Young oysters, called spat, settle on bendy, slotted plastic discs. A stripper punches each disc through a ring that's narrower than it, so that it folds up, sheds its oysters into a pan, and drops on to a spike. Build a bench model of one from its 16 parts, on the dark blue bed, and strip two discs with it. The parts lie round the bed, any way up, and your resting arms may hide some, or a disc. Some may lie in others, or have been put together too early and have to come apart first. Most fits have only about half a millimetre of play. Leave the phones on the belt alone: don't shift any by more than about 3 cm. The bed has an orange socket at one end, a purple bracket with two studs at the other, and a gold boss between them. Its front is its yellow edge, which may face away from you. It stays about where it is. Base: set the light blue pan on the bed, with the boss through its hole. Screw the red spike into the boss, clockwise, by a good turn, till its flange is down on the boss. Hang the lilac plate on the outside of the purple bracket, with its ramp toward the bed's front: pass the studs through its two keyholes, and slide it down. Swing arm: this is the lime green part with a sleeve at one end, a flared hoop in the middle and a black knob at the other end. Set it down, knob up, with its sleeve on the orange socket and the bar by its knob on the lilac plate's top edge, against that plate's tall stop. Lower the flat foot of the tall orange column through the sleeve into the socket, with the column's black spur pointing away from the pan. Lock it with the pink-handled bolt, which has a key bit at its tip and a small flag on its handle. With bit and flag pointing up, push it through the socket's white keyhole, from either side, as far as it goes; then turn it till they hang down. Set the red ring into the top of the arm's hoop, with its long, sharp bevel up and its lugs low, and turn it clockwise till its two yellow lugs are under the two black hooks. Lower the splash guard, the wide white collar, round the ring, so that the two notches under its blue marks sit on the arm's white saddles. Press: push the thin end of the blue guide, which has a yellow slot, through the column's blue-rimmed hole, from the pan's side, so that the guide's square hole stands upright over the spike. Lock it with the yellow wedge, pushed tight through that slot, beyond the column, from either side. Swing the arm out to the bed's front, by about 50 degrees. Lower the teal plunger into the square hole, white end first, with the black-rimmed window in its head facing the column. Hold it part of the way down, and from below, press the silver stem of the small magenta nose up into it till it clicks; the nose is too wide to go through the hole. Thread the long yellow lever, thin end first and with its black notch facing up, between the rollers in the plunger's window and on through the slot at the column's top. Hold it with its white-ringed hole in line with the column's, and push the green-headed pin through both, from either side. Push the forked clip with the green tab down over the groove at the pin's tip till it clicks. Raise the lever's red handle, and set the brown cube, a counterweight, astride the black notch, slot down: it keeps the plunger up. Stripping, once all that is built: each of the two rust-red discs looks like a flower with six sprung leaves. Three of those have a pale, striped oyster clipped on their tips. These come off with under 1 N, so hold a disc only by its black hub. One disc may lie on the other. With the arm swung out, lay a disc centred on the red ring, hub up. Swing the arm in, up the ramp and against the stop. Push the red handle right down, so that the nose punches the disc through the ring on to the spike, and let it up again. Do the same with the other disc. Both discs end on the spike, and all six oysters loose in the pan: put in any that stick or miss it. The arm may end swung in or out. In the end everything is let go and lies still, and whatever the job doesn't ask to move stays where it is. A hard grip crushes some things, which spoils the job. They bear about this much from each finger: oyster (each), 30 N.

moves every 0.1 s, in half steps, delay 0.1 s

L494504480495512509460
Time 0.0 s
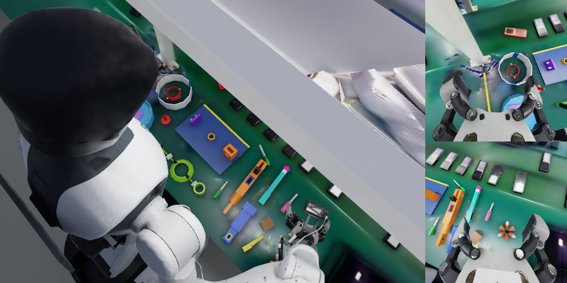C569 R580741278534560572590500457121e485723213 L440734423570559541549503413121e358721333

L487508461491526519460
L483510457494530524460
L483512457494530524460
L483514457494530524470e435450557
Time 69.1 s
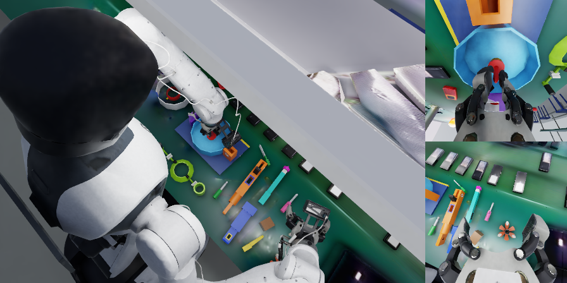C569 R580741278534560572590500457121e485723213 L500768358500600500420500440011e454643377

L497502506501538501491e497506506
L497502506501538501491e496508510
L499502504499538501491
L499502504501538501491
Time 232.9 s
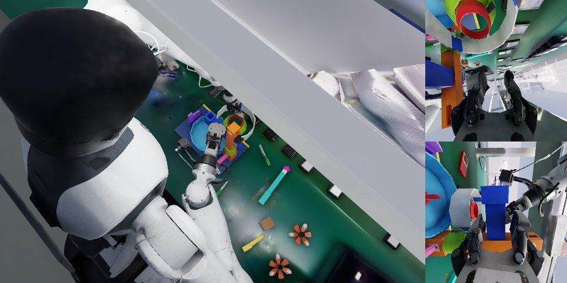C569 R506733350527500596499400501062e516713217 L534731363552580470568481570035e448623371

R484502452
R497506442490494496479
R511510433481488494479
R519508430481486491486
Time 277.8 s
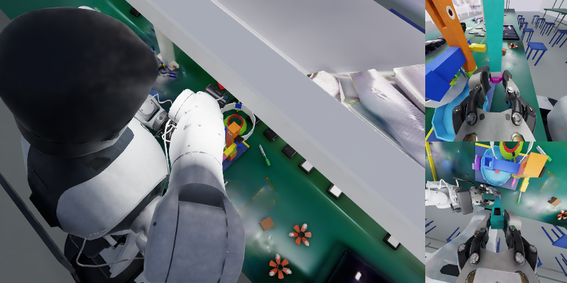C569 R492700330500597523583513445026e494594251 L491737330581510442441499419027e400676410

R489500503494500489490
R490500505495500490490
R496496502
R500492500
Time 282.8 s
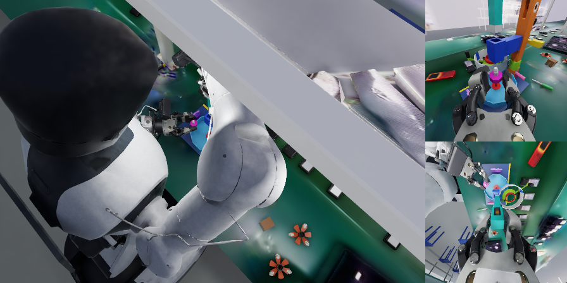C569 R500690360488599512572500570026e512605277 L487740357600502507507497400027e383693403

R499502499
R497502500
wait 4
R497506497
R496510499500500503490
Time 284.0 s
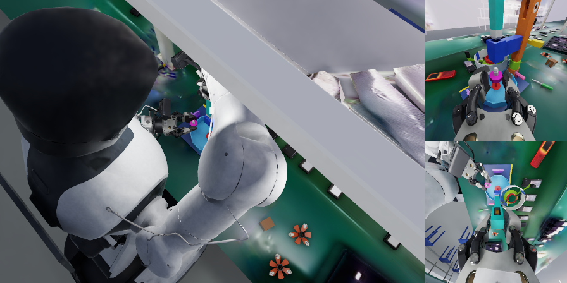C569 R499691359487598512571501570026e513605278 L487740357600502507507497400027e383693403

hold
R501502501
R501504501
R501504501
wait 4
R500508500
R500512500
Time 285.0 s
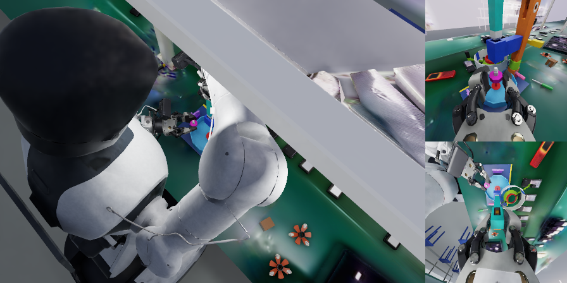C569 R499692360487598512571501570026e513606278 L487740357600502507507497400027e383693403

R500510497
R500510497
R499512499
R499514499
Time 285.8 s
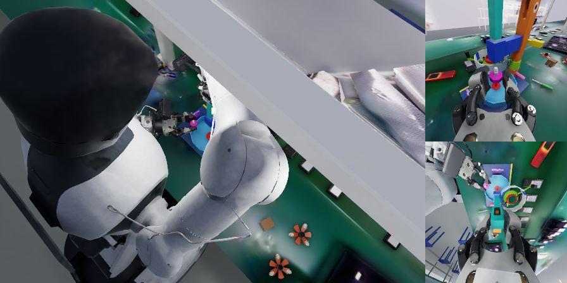C569 R499696359487598512571501570026e514606279 L487740357600502507507497400027e383693403

hold
R501512499
R501524499
R500532497
R500532497
R500532497
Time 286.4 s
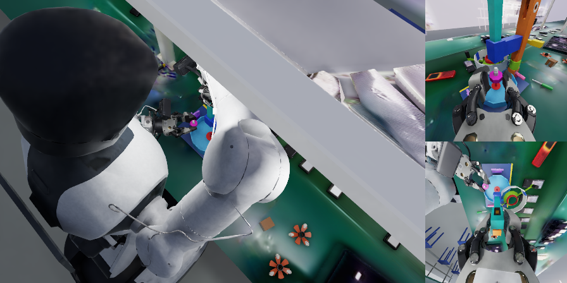C569 R499701359487598512571501570026e514608280 L487740357600502507507497400027e383693403

R500532497
R500532497
R500530497
R500528497
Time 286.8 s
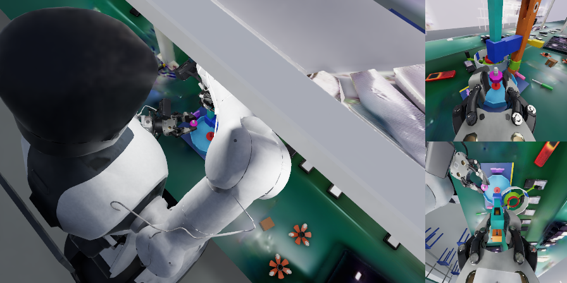C569 R499707359487598512571501570026e516609282 L487740357600502507507497400027e383693403

R500526497
R500522497
R499512499
R499510499
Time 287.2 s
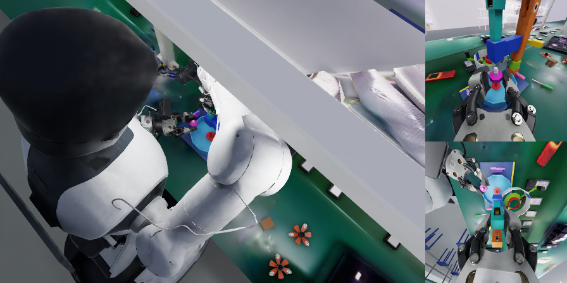C569 R499711359487598512571501570026e516611284 L487740357600502507507497400027e383693403

R501512499
R501514499
R501512499
R500512497
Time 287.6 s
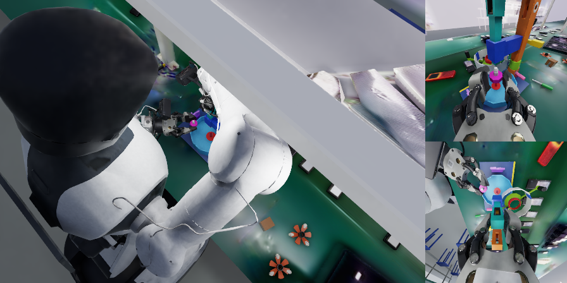C569 R499713359487598512571501570026e517611284 L487740357600502507507497400027e383693403

R499508499
R499504499
hold
hold
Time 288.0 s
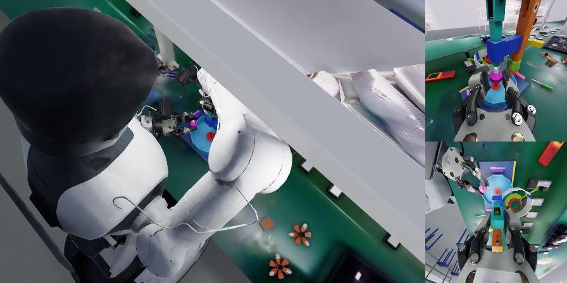C569 R499714359487598512571501570026e517612285 L487740357600502507507497400027e382694402

hold
L478502479
L455504460
L442510448
L459508465
L501528479
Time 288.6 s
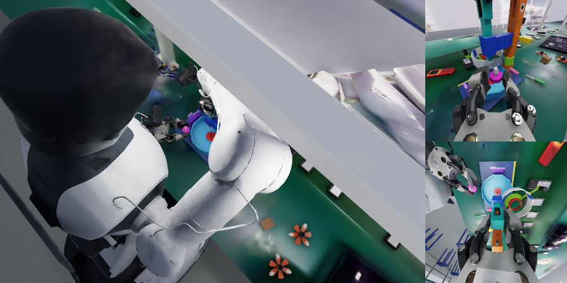C569 R499714359487598512571501570026e517612285 L478741349600502507507497400027e381697400

L531548485
L528538488e513534480
L536526506501500501490e509520487
L550526525
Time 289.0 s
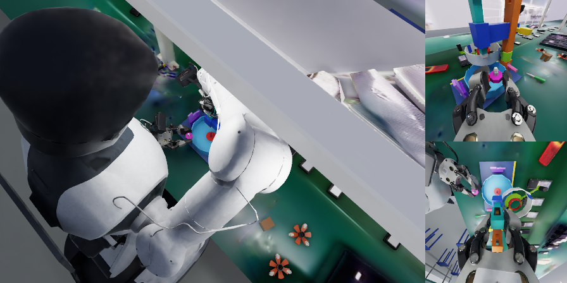C569 R499714359487598512571501570026e517612285 L484749348600503507507498400027e384702397

L559524531
L545516523
L537512519
L535512519
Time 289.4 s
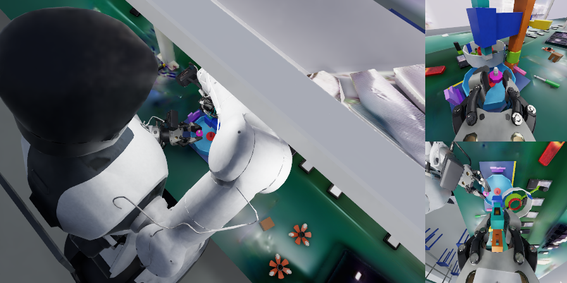C569 R499714359487598512571501570026e517612285 L493753353600503507507498400027e389704396

L532510519
L526508516
L522506512
L519504509
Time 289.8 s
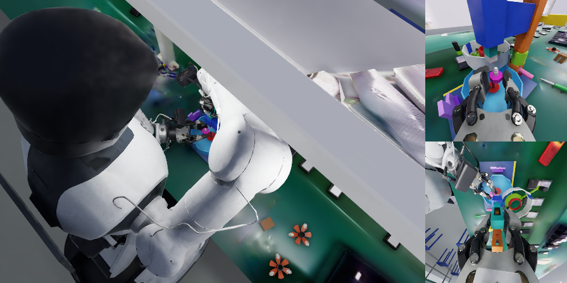C569 R499714359487598512571501570026e517612285 L499755356600502507507498400027e392704396

L513502507
L511502505
L511502505
L511502505
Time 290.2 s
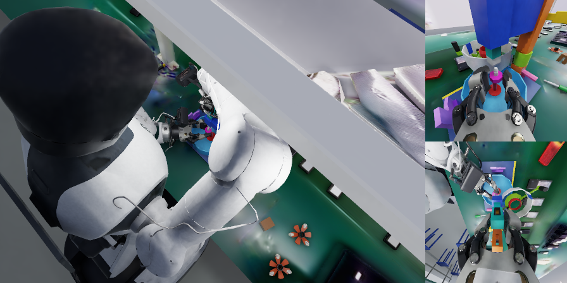C569 R499714359487598512571501570026e517612285 L501756357600502507507498400027e393705396

L511502505
L510502504
L506500503
Le493502499
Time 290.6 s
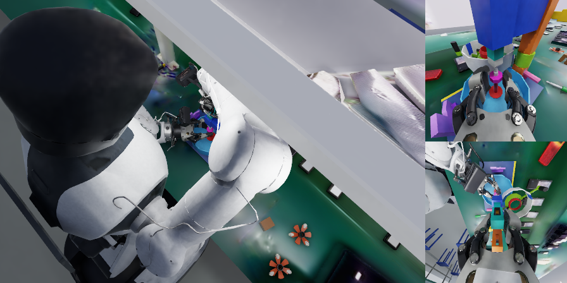C569 R499714359487598512571501570026e517612285 L502757358600502507507498400027e394705396

hold
hold
hold
hold
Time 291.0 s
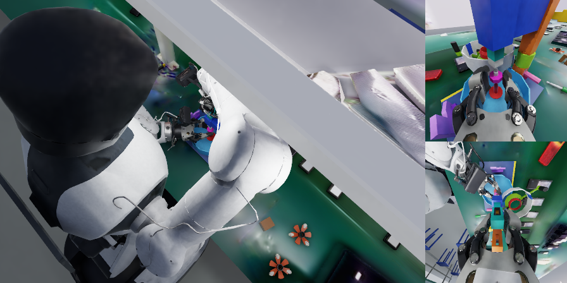C569 R499714359487598512571501570026e517612285 L502756358600502507507498400027e393705395

hold
L500496500500502500490
L500492500
L500488500
L499488499
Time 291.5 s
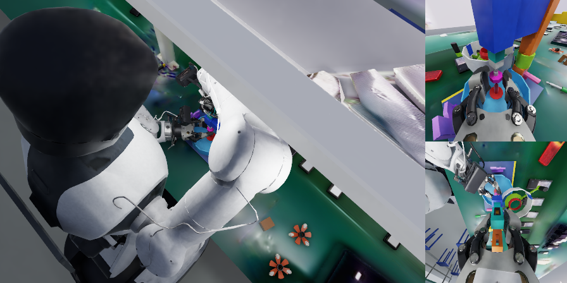C569 R499714359487598512571501570026e517612285 L502755358600502506506498400027e393705396

L500488500
L500488500
L500492500
hold
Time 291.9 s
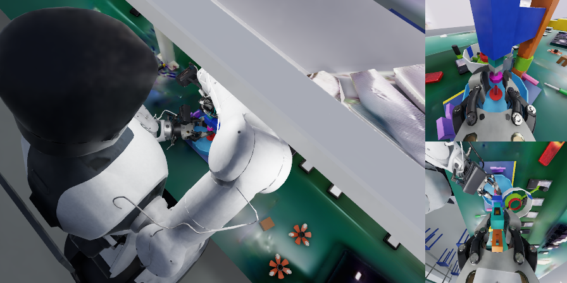C569 R499714359487598512571501570026e517612285 L503753358600502506506498400027e393704397

hold
hold
L500492500
L500486500500500503490
L500482500
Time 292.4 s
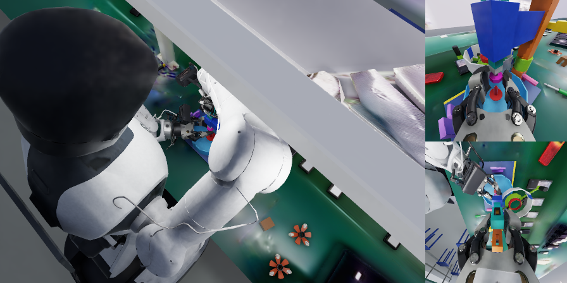C569 R499714359487598512571501570026e517612285 L502752358600503506506498400027e392703397

L500480500
L500486500
L500494500
L503494500
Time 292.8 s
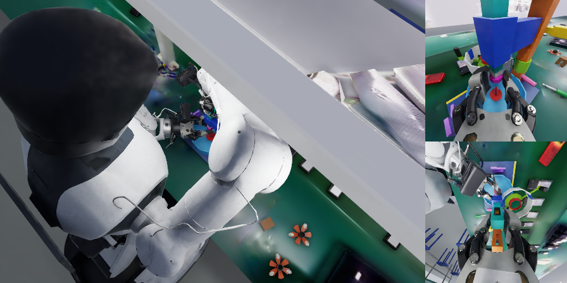C569 R499714359487598512571501570026e517612285 L502751358600504506506498400027e392701398

L503494500
L503494500
L503494500
L503494500
L503494500
L501496499
L501496499
L501496499
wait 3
L500502500
L500506500
L500506500
L500506500
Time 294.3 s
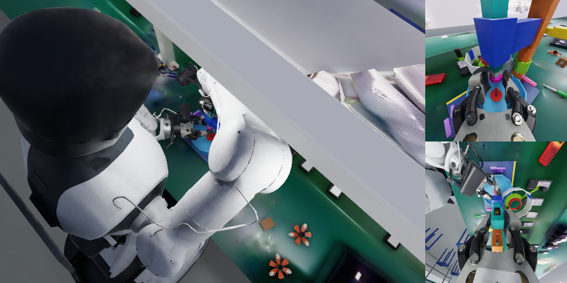C569 R499714359487598512571501570026e517612285 L502750358600503506507498400027e392702398

L499506499
L499506499
L499506499
L499506499
L499506499
L499504499
L500504500
L499504501
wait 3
L499502501500500500514
L499502501500500500512
